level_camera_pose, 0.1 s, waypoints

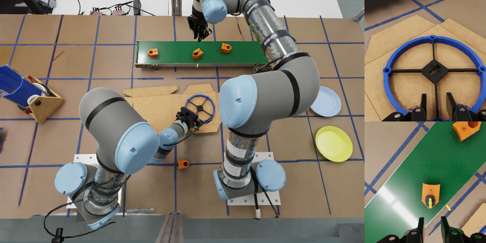R 84 764 677, 0 100 0, 68 0 -73, 24. L 72 959 347, 42 68 60, 82 -1 -57, 28. Camera 987, 1 95 31, 100 -1 0
R521691419500600500568500427024 L518740337542568560582499443028

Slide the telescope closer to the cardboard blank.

R521691419500600499568500427024 L513733332542568560583499444028
